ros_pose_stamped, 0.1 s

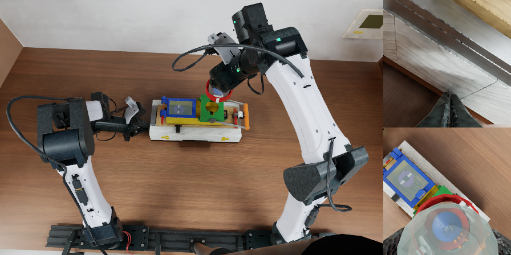R 403 -48 295, 37 33 -87, 69 -73 1, 63. L 372 188 24, 18 -83 -52, -85 -40 34, 0. Camera -32 33 836, 45 0 -89, 3 -100 2
right_pose: {position: {x: 0.4028, y: -0.0482, z: 0.2950}, orientation: {x: -0.897, y: -0.359, z: -0.242, w: 0.089}}
right_gripper: {position: 0.0629}
left_pose: {position: {x: 0.3723, y: 0.1882, z: 0.0237}, orientation: {x: 0.776, y: -0.399, z: 0.312, w: 0.376}}
left_gripper: {position: 0.0000}

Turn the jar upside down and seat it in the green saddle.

right_pose: {position: {x: 0.4029, y: -0.0481, z: 0.2949}, orientation: {x: -0.897, y: -0.359, z: -0.241, w: 0.090}}
right_gripper: {position: 0.0222}
left_pose: {position: {x: 0.3743, y: 0.1912, z: 0.0318}, orientation: {x: 0.768, y: -0.407, z: 0.322, w: 0.376}}
